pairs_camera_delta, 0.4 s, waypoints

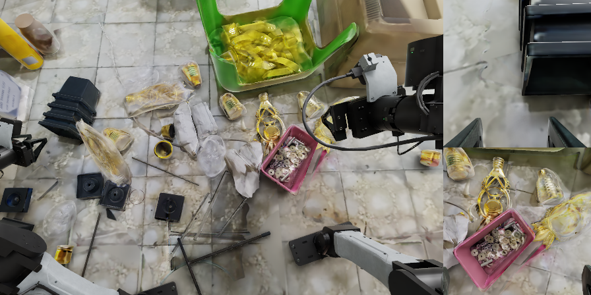R 263 -73 500, -15 -16 98, 95 -29 10, 98. L -570 -24 732, 17 -47 87, 97 23 -6, 49. Camera 765, 0 -29 -96

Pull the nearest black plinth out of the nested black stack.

L: position x=+6 y=-6 z=+2 rotation rx=+2.2 ry=+2.2 rz=+1.6 grip=-1
